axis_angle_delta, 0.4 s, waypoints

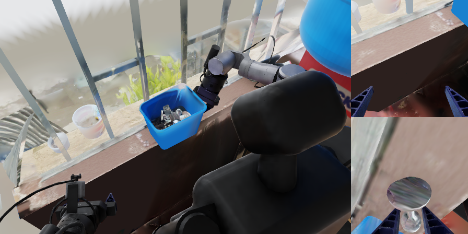R 521 -155 17, 12 21 -97, -77 -60 -23, 30. L 275 371 144, 74 -31 -60, -37 -93 2, 95. Camera -90 274 884, 56 -28 -78, -45 -89 0

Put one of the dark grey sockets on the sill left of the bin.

right position: -1.7 -2.4 6.1; rotation: -0.37 -0.62 0.69 10.1; gripper: 3.1
left position: 3.8 -5.3 -5.1; rotation: -0.37 0.89 0.27 3.2; gripper: 7.4
